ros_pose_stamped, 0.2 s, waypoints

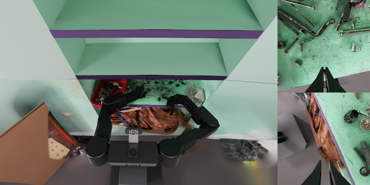R 465 -281 68, 15 33 -93, 91 -42 -1, 13. L 564 -39 38, 13 -3 -99, -25 -97 0, 3. Camera -166 -35 1258, 54 1 -84, 1 -100 0
right_pose: {position: {x: 0.4654, y: -0.2809, z: 0.0678}, orientation: {x: -0.828, y: -0.529, z: -0.155, w: 0.102}}
right_gripper: {position: 0.0128}
left_pose: {position: {x: 0.5642, y: -0.0394, z: 0.0379}, orientation: {x: 0.990, y: -0.124, z: 0.068, w: 0.009}}
left_gripper: {position: 0.0033}

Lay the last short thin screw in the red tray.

right_pose: {position: {x: 0.4654, y: -0.2806, z: 0.0678}, orientation: {x: -0.828, y: -0.530, z: -0.155, w: 0.101}}
right_gripper: {position: 0.0137}
left_pose: {position: {x: 0.5758, y: -0.0114, z: 0.0514}, orientation: {x: 0.986, y: -0.146, z: 0.076, w: 0.013}}
left_gripper: {position: 0.0000}
